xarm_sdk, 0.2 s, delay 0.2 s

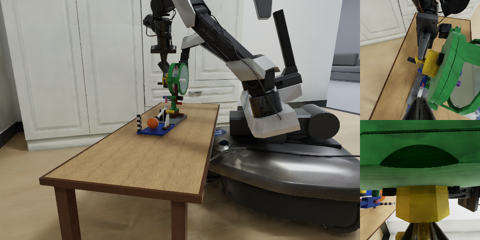R 399 -76 512, -8 100 0, 0 0 100, 14. L 376 17 580, 11 -41 -91, -96 -27 1, 0. Camera 76 1048 600, 21 -95 -25, -98 -21 0
right.set_servo_cartesian([398.6, -75.6, 511.8, 90.2, 0.2, -175.6])
right.set_gripper_position(122)
left.set_servo_cartesian([376.1, 16.9, 579.6, 179.6, -25.0, -74.3])
left.set_gripper_position(0)

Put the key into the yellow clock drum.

right.set_servo_cartesian([395.5, -75.7, 512.6, 90.8, 0.0, -175.5])
right.set_gripper_position(0)
left.set_servo_cartesian([376.2, 17.0, 579.6, 179.6, -25.0, -74.2])
